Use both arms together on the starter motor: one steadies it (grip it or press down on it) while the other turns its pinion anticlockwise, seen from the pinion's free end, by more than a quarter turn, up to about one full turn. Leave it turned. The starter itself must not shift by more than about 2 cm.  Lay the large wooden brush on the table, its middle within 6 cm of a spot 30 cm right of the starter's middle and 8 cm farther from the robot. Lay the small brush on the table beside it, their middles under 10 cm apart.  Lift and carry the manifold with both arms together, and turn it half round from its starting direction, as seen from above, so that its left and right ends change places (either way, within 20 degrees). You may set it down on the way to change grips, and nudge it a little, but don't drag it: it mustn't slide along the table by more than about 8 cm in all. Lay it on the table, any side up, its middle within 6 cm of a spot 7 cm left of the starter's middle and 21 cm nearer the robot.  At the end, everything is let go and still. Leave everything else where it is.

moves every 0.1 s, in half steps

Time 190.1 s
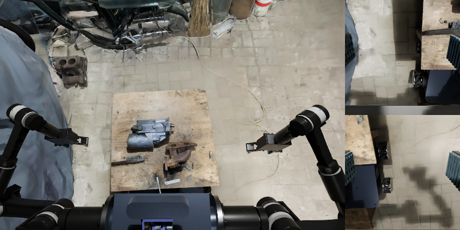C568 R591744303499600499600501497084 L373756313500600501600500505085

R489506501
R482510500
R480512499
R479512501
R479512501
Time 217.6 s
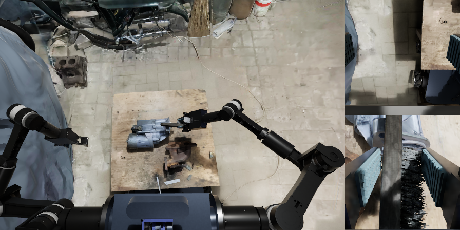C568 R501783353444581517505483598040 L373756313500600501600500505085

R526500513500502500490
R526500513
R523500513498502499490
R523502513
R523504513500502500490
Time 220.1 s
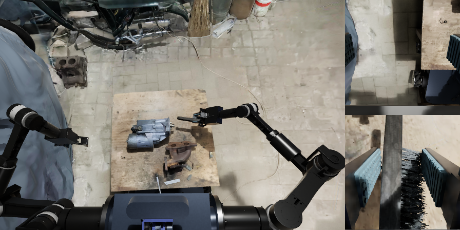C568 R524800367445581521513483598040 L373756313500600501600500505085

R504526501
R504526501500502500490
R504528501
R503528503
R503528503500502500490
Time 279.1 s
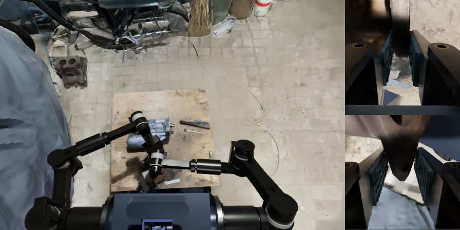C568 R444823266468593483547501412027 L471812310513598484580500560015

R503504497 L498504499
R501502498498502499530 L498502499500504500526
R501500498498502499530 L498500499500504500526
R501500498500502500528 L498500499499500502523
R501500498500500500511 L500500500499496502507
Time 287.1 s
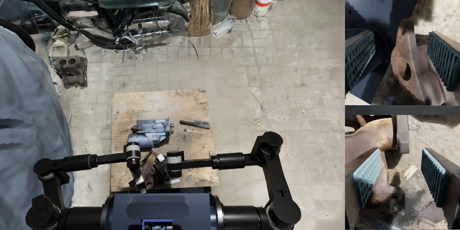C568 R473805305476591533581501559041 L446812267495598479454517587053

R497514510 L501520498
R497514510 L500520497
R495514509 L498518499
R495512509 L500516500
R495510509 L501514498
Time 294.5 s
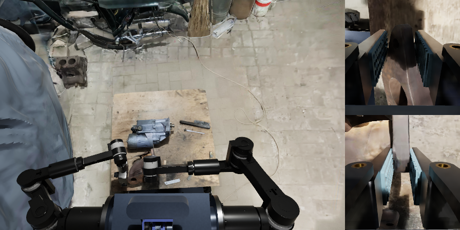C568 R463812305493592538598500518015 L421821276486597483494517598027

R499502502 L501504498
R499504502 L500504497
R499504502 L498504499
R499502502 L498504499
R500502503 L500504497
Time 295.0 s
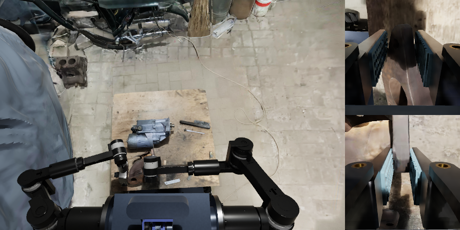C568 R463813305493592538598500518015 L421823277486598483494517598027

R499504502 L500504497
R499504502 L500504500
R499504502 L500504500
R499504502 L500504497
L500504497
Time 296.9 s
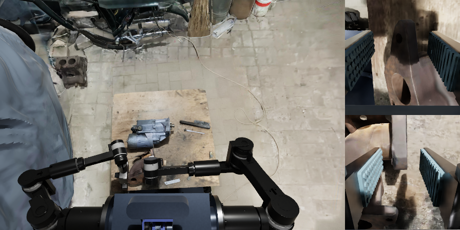C568 R463811305492592539598500520038 L422823276487598482495517598053

R506474492 L500492500
R506474492 L500492500
R505486497
R512496507498510509500 L502492501
R521496512495518516500 L502484501
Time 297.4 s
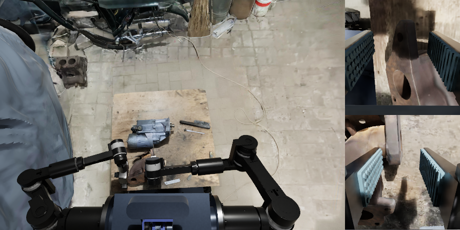C568 R466806304490592539599505515038 L422821276487598482495517598053

R521496512495514516500 L502484501
R520500514493518518500 L500482503
R523504516492522519500 L502478504
R518502512494514513500 L502482504
R517502511494514513500 L502484510
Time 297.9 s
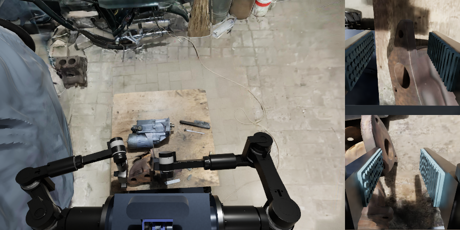C568 R471807307482592536598519500038 L422816277487598482495517598053

R520504514493520518500 L505482517504500498500
R518504512493516515500 L504482514
R517504514491516514500 L505486517503500500500
R519504515490518518500 L506486521506500499500
R518504512493516515500 L506488518
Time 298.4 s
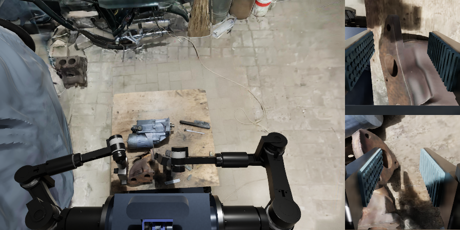C568 R475807311472590532591535480038 L424812282488598486495513599053

R518506512491518514500 L506490521506500499500
R517506514489518517500 L507488523506500499500
R517506514490516515500 L505490519504500498500
R520506514490516515500 L505492522504500498500
R520506514489518517500 L505492525506500499500
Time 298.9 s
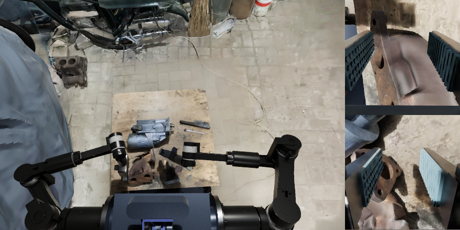C568 R479808314464588529581546462038 L425809287488599490495509599053

R518504512490516512500 L506494521
R517504511490516512500 L508494522504500498500
R517504514487518516500 L507492526507500498500
R517506514489516514500 L505494522
R517504514487516516500 L506494521503500500496
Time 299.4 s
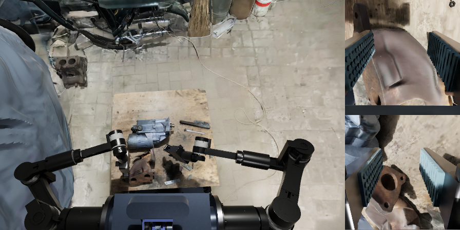C568 R483809318456586526567551446038 L426807293489599495495505600053

R517504514486518517500 L508494525506500499500
R516504515487516513500 L505494522
R516504515487516513500 L505494522504500498500
R516504515486518514500 L507494526507500498500
R516504513487516513500 L505494522
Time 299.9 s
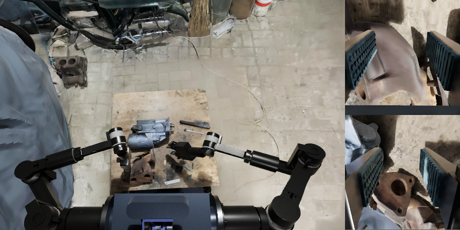C568 R487810321448582523550551430038 L428806299490600499495500600050

R516504515486516514500 L506494521504500498500
R516504518485516516500 L508494525506500499500
R513504516486514511500 L505494522
R513502516484516513500 L506494521504502498500
R513502519483518515500 L507494523507500498500
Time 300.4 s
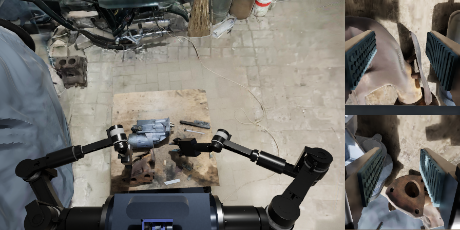C568 R490810325441578519532545417038 L430804305491600504496496600050

R513504516486514511500 L506494521
R513502516484514513500 L505494522503500500500
R513502519480516515500 L507494526506502499500
R512502517484514513500 L508494522
R510500516484514513500 L505494522504500498500
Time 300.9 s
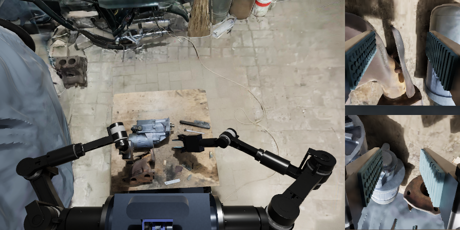C568 R493811330434574517517536408038 L431803311492599507496492600050

R512502517480516512500 L505494525507500498500
R509502518483514512500 L506494521
R509500518483512512500 L506494521503500500495
R512500520479516514500 L507494526506500499495
R509500518483514512500 L505494522
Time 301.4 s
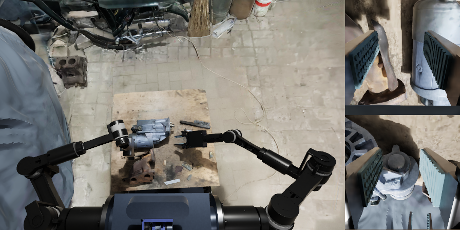C568 R496811335427567513500519402038 L433801318493599512496487599045

R507500516483512512500 L506494521504500498500
R509498520479512514500 L508494525507500498500
R506500518481512510500 L505494522
R505500519481512510500 L505494522503500500500
R506498521479512514500 L508494525506500499500
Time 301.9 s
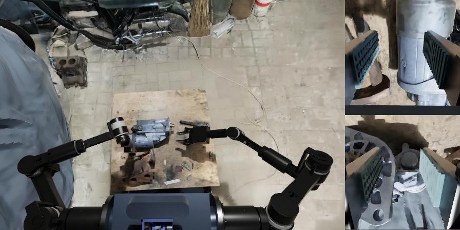C568 R498811341422561510488501401038 L435799324494598517496483598045

R506498518481510510500 L506494521
R506500518481510510500 L505494522504500498500
R506498521477512512500 L507494526507500498500
R506498518480510512500 L505494522
R506498518481510510500 L506494521503500500500
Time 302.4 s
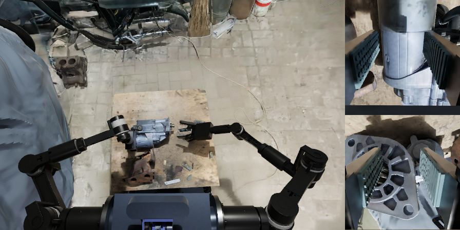C568 R501810346416554507479480404038 L436798330495598521495479598045

R505500519477512512500 L508494525506500499500
R503498518481508510500 L506494521
R503498518480508509500 L505494522504500498500
R505498522476510511500 L507494523507500498500
R505500519480508509500 L506494521
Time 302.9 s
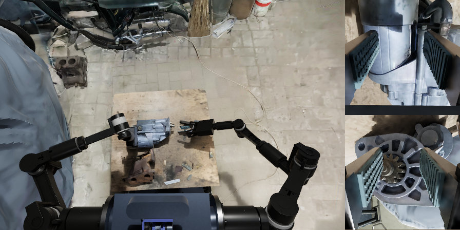C568 R502810351412548505474461412038 L438796336496597525496474597045

R503500515482506509500 L506494521503500500500
R503498515482506509500 L505496519504500498500
R503498515482506509500 L505496517
R500500513487504507500 L503496515503500500500
R498500512488504506500 L504496514
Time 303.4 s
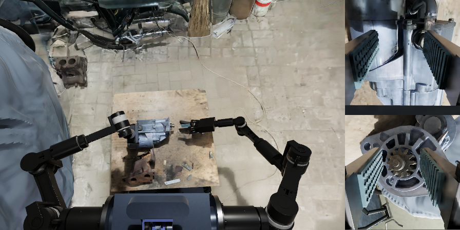C568 R503810356409541503473444421038 L439795341497596528495472596045

R498498512488504506500 L504496514503500500500
R500500510488502506500 L504496514
R499500507488502506500 L504498511503500500500
R499500507491502505500 L504498508
R499500507492502504500 L501498508503502500500
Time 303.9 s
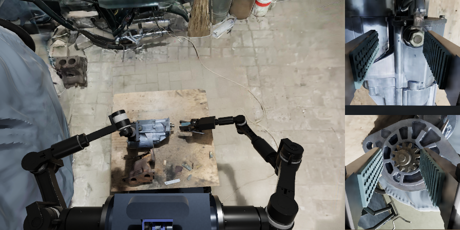C568 R503810358407537501474435428038 L440794344497595531495469595045

R498500506493502502500 L502498507
R496500505495502503500 L502498507
R494500501495502503500 L502498507
R493500499493502502500 L501498506501500498500
R494500501493502502500 L502498504
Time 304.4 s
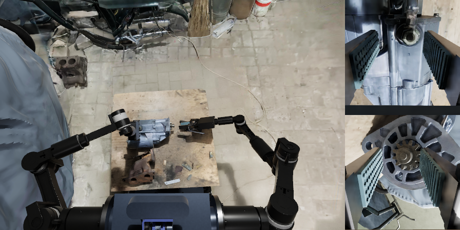C568 R502810359406535501474431433038 L440794346498595532495468595045

R496502502 L502498504
R497502500496500502500 L501500506502500501500
R496500499 L501500506
R494500501496502502500 L502498504
R496500502495502503500 L502498504
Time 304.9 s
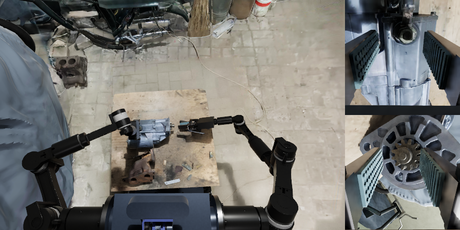C568 R501811359406533500475428436038 L441794347498595533496467594045

R497502500496500502500 L502500504501500498500
R494502501496500502500 L502498504
R494500501496502502500 L502498504
R496500499494502501500 L502500504
R497500500496500502500 L502500504503500500500
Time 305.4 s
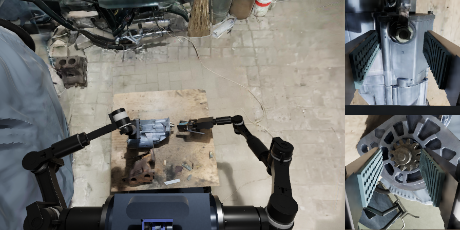C568 R500811359405532500475424439038 L441793349498594533495466594045

L500498503
hold
hold
hold
hold
R493502499497500500500 L500508503
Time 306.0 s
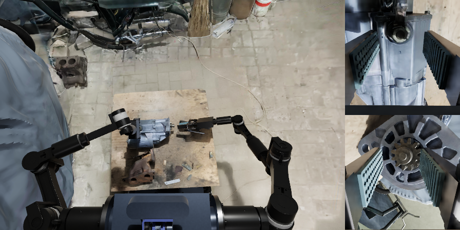C568 R500811359405531499475424440038 L441793349498594534496466594045

R487502500 L499514504
R486502499497500500500 L499514504
R488502498 L500512503
R488500498 L500510503
R490500500499500502500 L500510503
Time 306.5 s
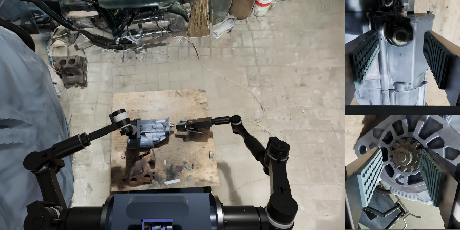C568 R497811359405531499476423441038 L441796350498594534495466594045

R491502498 L500508503
R491502498497500500500 L500508503
R496500499 L499506502
R496500499 L500504500
R494502501 L500504503
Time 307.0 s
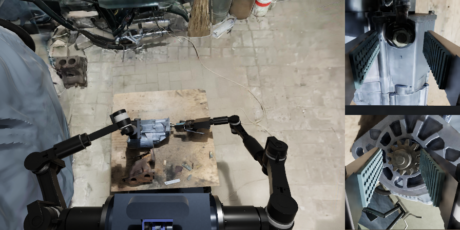C568 R496812359405531499476422442038 L441798350498594534495466594045

R494502501 L500506503
R496500499 L502506501
R496500499 L502504501
R497502500 L499504502
hold
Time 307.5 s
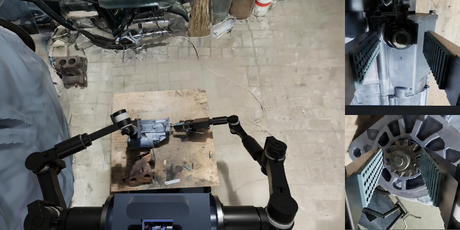C568 R494812359405530498476422442038 L441799351498594534495466594045

R497502500 L500504503
R494502501 L500504503
R496500499 L500504500
R496500499 L500504500
R497502500 L500504503
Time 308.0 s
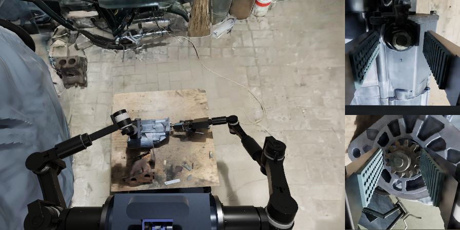C568 R493812359405530498476422442038 L441800351498594534495466594045

R497502500 L500504503
R496502499 L499504502
R496502499 L500504500
hold
hold
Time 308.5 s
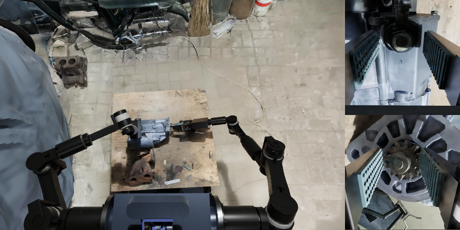C568 R492812359405530498476422442038 L441801352498594534495466594045

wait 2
R500500500500500500495 L499500502500500500495
R500500500500500500495 L500500500500500500495
R500500500500500500495 L500500500500500500490
R500500500500500500490 L500500500500500500490
R500498500500500500490 L500500500500500500490
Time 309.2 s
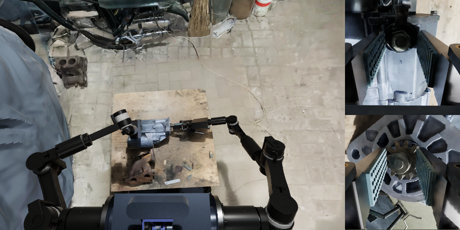C568 R492812359405530498476422442030 L441801352498594534495466594032

R500500500500500500490 L500500500500500500490
R500500500500500500490 L500500500500500500490
R500498500500500500495 L500500500500500500490
R500500500500500500495 L500500500500500500490
R500500500500500500495 L502500501500500500495
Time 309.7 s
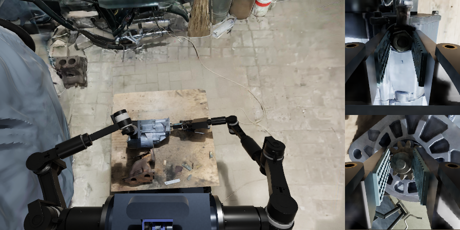C568 R493813359405531499476422442023 L441801351498594534495466594021

R500500500500500500505 L500500500500500500495
L500500500500500500495
L500500500500500500505
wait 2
R500500500526492500500
R502502501553484502500
R500502503556482501500
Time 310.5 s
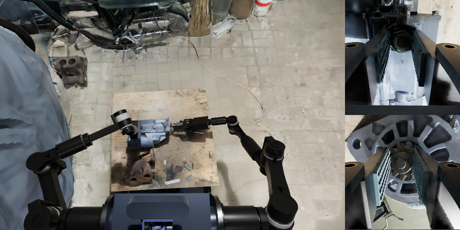C568 R493813359405531499482440422022 L441801351498594534495466594021

R499500502554482500500
R499500502556482501500
R500502503556482501500
R499502502556482501500
R499500502556482501500
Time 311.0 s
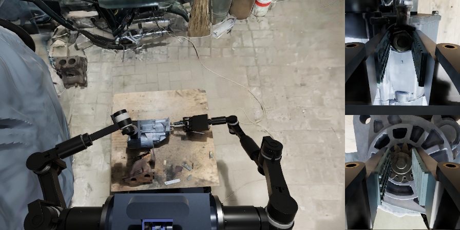C568 R493813360405530499498490400021 L441801351498594534495466594021

R500500503556482501505
R500500503556482501500
R499500502556482501500
R499500502556482501500
R499498502556482501500
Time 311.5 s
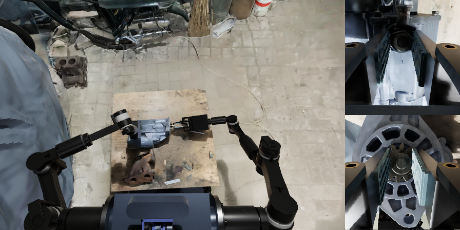C568 R493813360405530499515544412022 L441801351498594534495466594021

R499498502557482500500
R499500502557482500500
R500500503556482501500
R499500502556482501500
R497500500557482500500
